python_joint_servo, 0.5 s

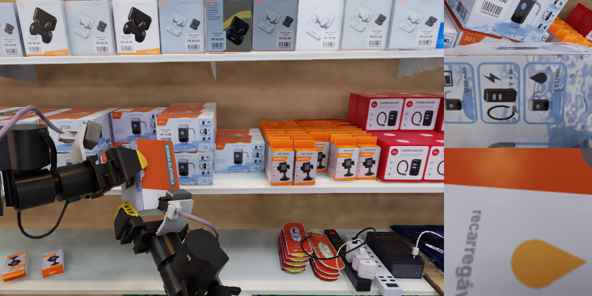R joints 59 46 30 46 21 3, 201 -13 313, 73 51 46, 65 -72 -23, 80. L joints -53 55 83 -32 -11 -31, 202 15 390, 75 -66 -7, -55 -67 51, 85. Camera -321 -173 577, 96 1 -26, 1 -100 0
right.servo_j([1.029, 0.811, 0.515, 0.810, 0.374, 0.054])
right.gripper.move(0.080)
left.servo_j([-0.926, 0.961, 1.441, -0.554, -0.191, -0.548])
left.gripper.move(0.085)

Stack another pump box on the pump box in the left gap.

right.servo_j([1.030, 0.803, 0.519, 0.797, 0.368, 0.059])
right.gripper.move(0.094)
left.servo_j([-0.927, 0.960, 1.422, -0.536, -0.192, -0.549])
left.gripper.move(0.045)
